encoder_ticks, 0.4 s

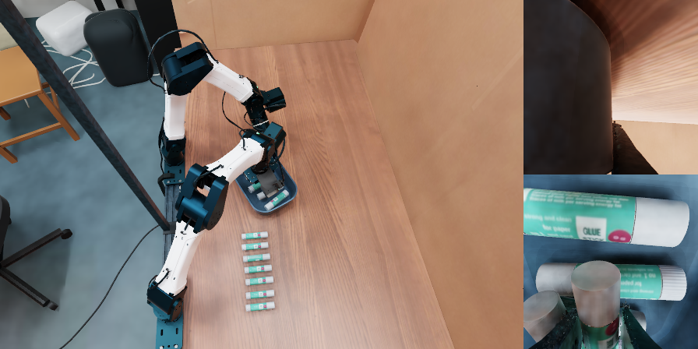R joints 52 135 112 -60 -8 113, 285 146 41, -4 17 -98, -88 -48 -5, 22. L joints 14 105 55 -31 49 -111, 342 208 58, 28 -70 -66, 87 47 -13, 4. Camera 242 -423 1034, 5 50 -87, 99 -10 -1
2641,3584,3322,1366,1961,3337,22,2206,3247,2669,1696,2600,786,4

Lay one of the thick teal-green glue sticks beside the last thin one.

2644,3574,3331,1352,1963,3339,17,2203,3250,2666,1693,2592,788,0
